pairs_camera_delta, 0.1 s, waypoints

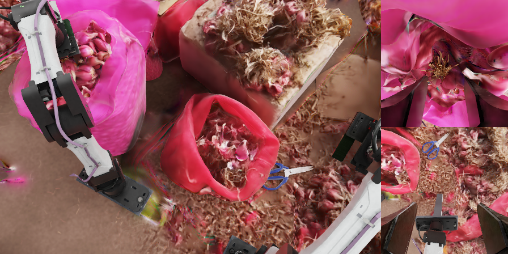R 359 72 787, 24 -9 97, 87 47 -18, 87. L -345 -181 1042, -8 10 99, 94 -32 11, 49. Camera 1385, 0 -33 -94

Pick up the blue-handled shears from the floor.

R: position x=+0 y=+0 z=+0 | L: position x=+1 y=+2 z=-2 rotation rx=-0.4 ry=+0.2 rz=+0.0 grip=+1
